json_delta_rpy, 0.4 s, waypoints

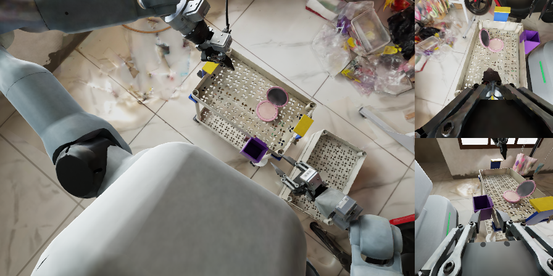R 245 -138 457, 24 82 -53, 97 -25 5, 37. L 414 126 490, 9 -70 -71, -99 -10 -2, 0. Camera 91 18 1181, 14 8 -99, 52 -85 0

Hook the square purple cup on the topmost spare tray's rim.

{"right": {"position": {"x": -27.8, "y": 54.8, "z": 2.0}, "rotation": {"roll": -2.6, "pitch": 1.2, "yaw": 10.5}}, "left": {"position": {"x": 36.3, "y": -66.6, "z": -5.5}, "rotation": {"roll": 0.0, "pitch": 0.2, "yaw": -8.6}}}
